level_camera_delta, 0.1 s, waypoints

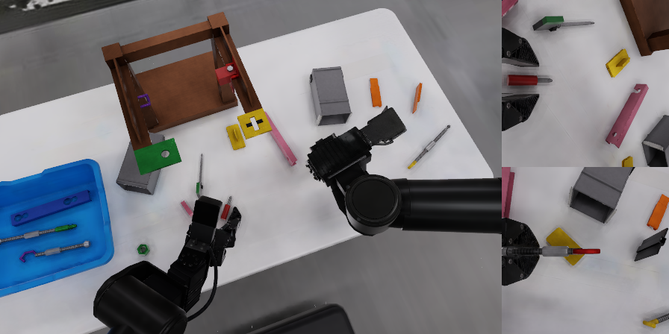R 171 750 297, 13 93 34, 52 23 -83, 8. L -59 798 191, 21 71 67, 96 0 -29, 33. Camera 817, 0 94 35, 100 0 0

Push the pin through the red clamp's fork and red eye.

R495497502513488493492 L501499502501501500500
